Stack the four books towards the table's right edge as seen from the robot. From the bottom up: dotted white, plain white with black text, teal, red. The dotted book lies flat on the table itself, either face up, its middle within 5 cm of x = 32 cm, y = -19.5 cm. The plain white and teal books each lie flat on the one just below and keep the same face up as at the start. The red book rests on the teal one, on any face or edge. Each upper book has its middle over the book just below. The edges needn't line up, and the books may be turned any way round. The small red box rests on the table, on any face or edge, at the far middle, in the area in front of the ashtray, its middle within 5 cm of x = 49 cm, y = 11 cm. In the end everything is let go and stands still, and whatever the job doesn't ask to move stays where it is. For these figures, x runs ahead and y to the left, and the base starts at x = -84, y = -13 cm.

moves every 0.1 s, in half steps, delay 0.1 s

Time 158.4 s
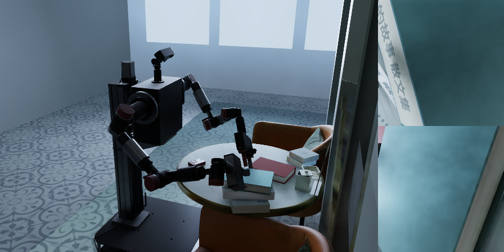C520 R567687605546560565509570429071e478676584 L577691636510570430454441434070e548669749 E500552

R523440541497506499500 L529500536501504497500
R530444555495510498500 L540500551500508496500
R542458572493512499500 L550500566500508496500
R548474582493514499500 L558500576502510495500
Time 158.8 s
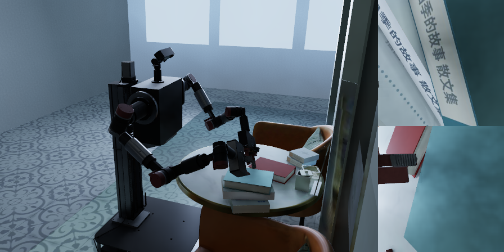C520 R572675615550561562505569428071e483673589 L583692645508571430451442436070e552670755 E500552

R554488597492514497500 L567500585502510495500
R558496602492516497500 L573498591500510494500
R560508605490516497500e526504587 L575500595500512494500
R558518608490516497500e522502592 L575500597500512494500
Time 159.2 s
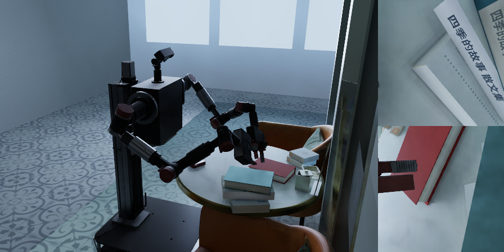C520 R584673635558564551497564423071e489673602 L597692663505571430442445440070e559670769 E500552

R559536610492518497500 L576504597500512496500
R559556604493518499500 L572510594502512495500e522486549
R553570599493514499500 L568518589500510496500e515488543
R547574589493512499500 L562528579500510496500
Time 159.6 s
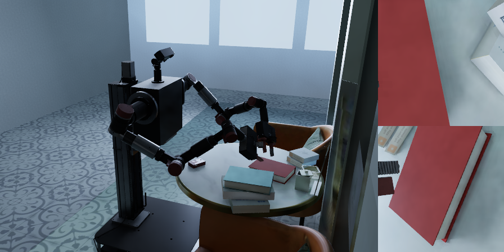C520 R598682657565565539488560421071e492674620 L613693683502571429434448446070e565668781 E500552

R540572579493512499500 L553530567500508496500
R536566563493510499500e495496562 L544528556500506496500
R525548546497506499500e496496549 L532522541
R514532531500504500500 L521514526500502500500
